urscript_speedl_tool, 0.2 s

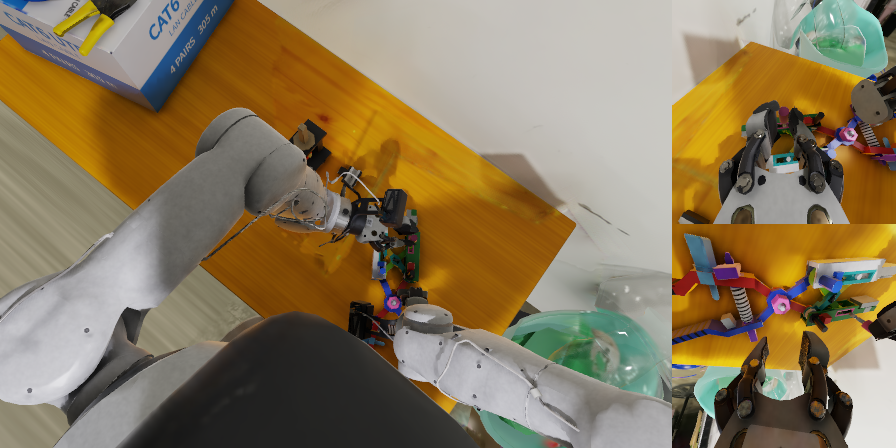R 151 951 69, 5 96 28, 7 -29 96, 44. L 154 933 210, 92 34 -20, -20 -3 -98, 12. Camera 1039, 0 97 25, 100 0 0

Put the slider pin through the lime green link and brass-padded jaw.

speedl(in_tool([0.000, 0.000, 0.000, 0.00, 0.00, 0.00]), a=5) # right
rq_move(159) # right
speedl(in_tool([-0.004, 0.011, 0.021, -0.16, -0.01, 0.15]), a=5) # left
rq_move(255) # left
